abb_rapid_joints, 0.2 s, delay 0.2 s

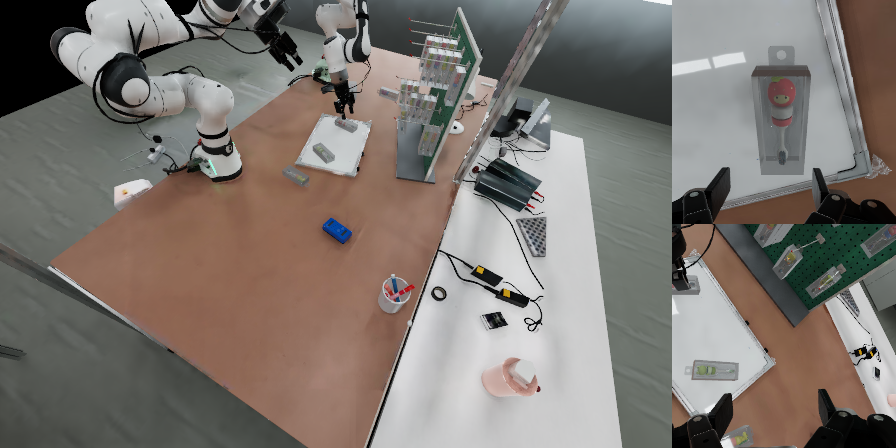R joints 93 -69 -16 -161 -58 104 22, 246 -274 430, 67 19 -72, 73 -37 58, 76. L joints -51 19 -6 -131 55 156 83, 327 62 91, 38 -4 -93, 14 99 2, 71. Camera 851 -1152 876, -24 55 -80, 88 47 6
T_ROB_R: MoveAbsJ [92.9,-69.4,-16.2,-161.0,-57.5,103.7,22.1], vmax, fine, tool0;
T_ROB_R: g_MoveTo 76.2;
T_ROB_L: MoveAbsJ [-50.9,18.9,-6.1,-130.8,55.4,155.6,82.5], vmax, fine, tool0;
T_ROB_L: g_MoveTo 71.4;

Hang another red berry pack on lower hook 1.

T_ROB_R: g_MoveTo 75.8;
T_ROB_L: MoveAbsJ [-50.2,16.4,-6.6,-133.8,52.4,157.4,84.7], vmax, fine, tool0;
T_ROB_L: g_MoveTo 71.7;
